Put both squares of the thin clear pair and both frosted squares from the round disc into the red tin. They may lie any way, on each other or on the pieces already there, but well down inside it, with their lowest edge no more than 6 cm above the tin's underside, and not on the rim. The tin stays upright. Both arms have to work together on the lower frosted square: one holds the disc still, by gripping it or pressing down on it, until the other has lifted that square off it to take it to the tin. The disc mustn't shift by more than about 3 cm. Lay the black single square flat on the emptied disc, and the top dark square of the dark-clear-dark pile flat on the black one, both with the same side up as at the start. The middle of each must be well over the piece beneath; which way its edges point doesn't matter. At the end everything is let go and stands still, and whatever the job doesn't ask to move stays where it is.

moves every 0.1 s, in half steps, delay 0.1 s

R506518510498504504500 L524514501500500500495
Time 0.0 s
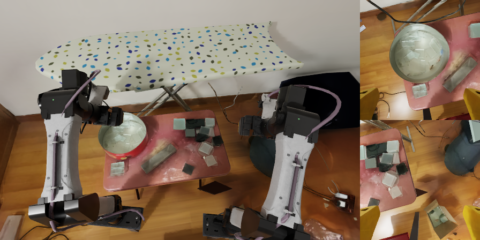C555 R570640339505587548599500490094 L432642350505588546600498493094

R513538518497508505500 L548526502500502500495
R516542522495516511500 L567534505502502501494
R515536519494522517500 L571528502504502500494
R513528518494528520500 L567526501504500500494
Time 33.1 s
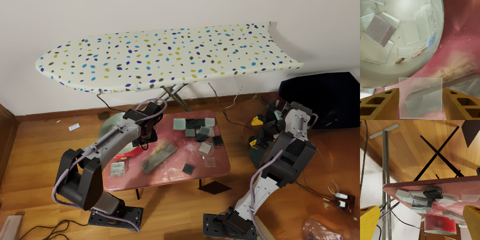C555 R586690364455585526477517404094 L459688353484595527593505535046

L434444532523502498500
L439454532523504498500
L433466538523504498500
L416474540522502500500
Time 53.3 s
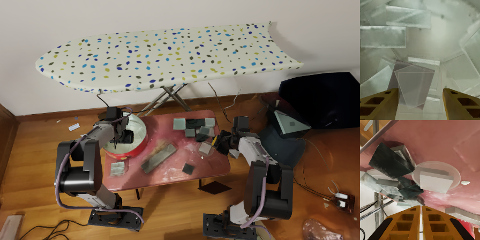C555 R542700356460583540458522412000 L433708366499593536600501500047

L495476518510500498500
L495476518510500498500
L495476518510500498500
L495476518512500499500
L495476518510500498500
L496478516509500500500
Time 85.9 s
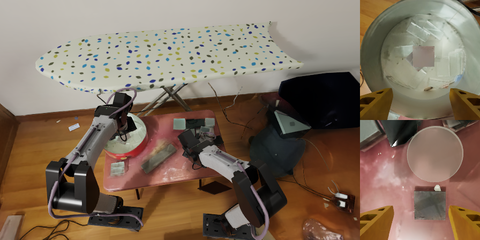C555 R523707343513591540589508454062 L436681360479592534586501551062

R502526492492498498500
R506536488488498496500
R509546482483500494500
R510550480481500493500
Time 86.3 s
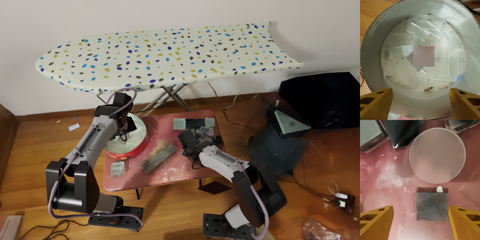C555 R522707344512590541589508455062 L436681360479592534586501551062

R510548480481500493500
R510544480483500494500
R510542480483500494500
R510540480485500494500
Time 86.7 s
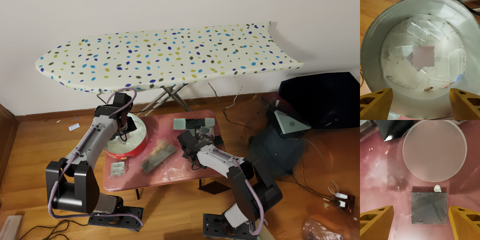C555 R523711343515592537589504454062 L436681360479592534586501551062

R510540480485500494500
R509534482487500495500
R508532484487500495500
R507528486488500496500
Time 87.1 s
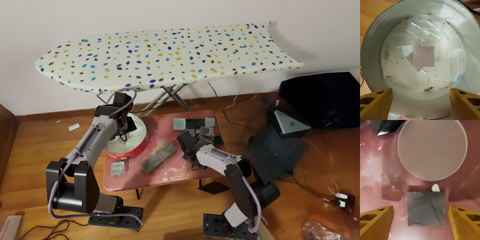C555 R523712342516592535589502454062 L436681360479592534586501551062

R507526486488500496500
R507526486490500497500
R506526488490500497500
R506522488490500497500
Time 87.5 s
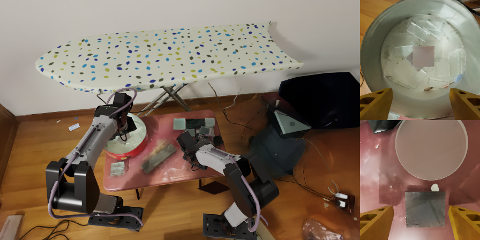C555 R524714341517593534589500454062 L436681360479592534586501551062

R502512492494500499500
R500506496
R500506496
R502506496
R500506496
R500506496
R500506496
R500504496
R500504496
R500504496
R500504496
R500504496497498501495
R500504496497498501495
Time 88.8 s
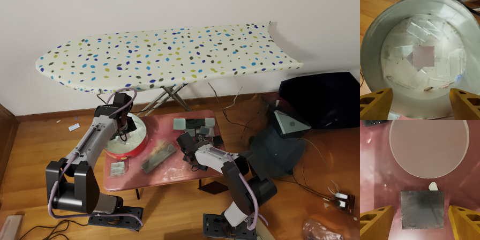C555 R524715341518593532589499454061 L436681360479592534586501551062

R500504496497498501494
R503504495498498499494
R503504495496498498494
R505504496496500498494
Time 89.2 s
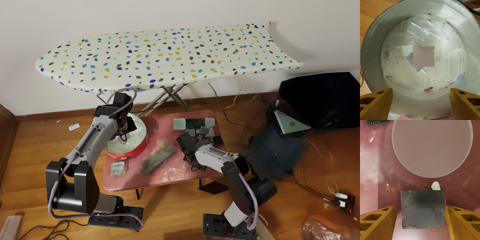C555 R523715341516593532589500454053 L436681360479592534586501551062

R502502496498500499494
R502502496498500499494
R504502497498500499494
R504502497498500499495
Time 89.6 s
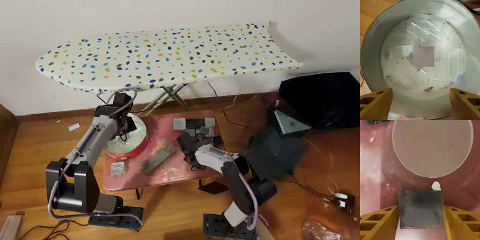C555 R523715341516593532589500454048 L436681360479592534586501551062

R502504496498500499495
R499486502505500503507
R496470507511500505500
R493448514517500511500
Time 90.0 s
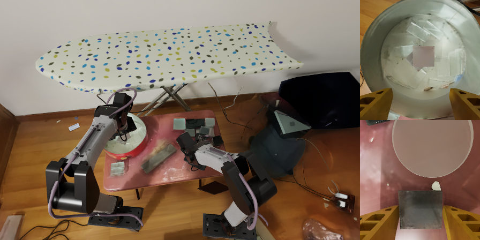C555 R523715341516593532589500455048 L436681360479592534586501551062

R489426521526500515500
R500422540525500513500
R510428555520500508500
R519440559516500504500
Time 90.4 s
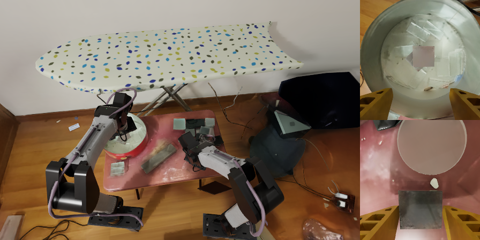C555 R524711340513593534589504455048 L436681360479592534586501551062

R511440562518500505500
R505442561518498505500
R504446554516498504500
R503448551517500502500
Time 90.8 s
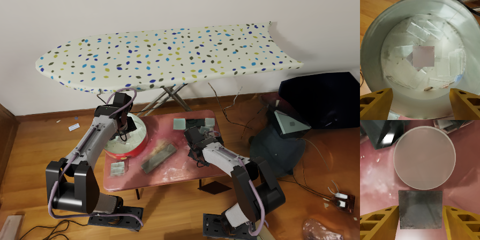C555 R527709344512593534589505455048 L436681360479592534586501551062

R504452549515500501500
R504454549515500501500
R506454550514502503500
R504454549516502504500
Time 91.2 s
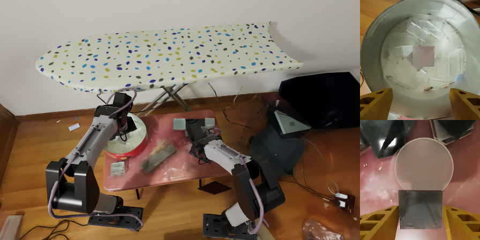C555 R529708347512593534589504455048 L436681360479592534586501551062

R500454545517502502500
R496456538517500502500
R496456538517500502500
R496458538517502502500
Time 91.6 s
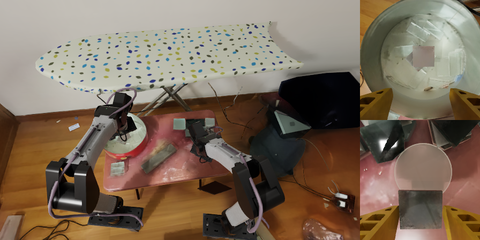C555 R530708348512593534589504455048 L436681360479592534586501551062

R496458538517502502500
R496456538516502504500
R498464530514502503500
R501474521511502501500
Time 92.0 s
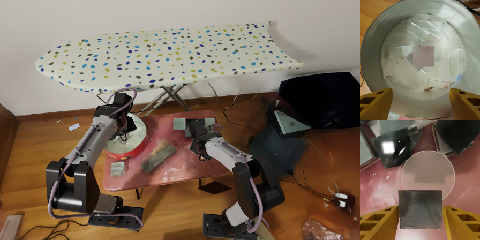C555 R529705350511593536589507456048 L436681360479592534586501551062

R502482510507502499500
R500484509507502499500
R501486507
R500490504
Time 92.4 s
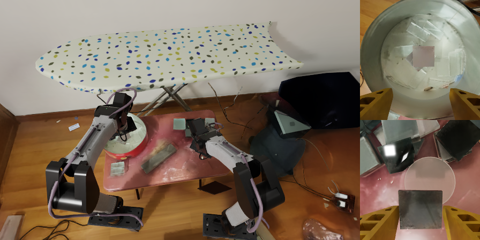C555 R529704352512592538589507455048 L436681360479592534586501551062

R499492502
R497496501
hold
hold
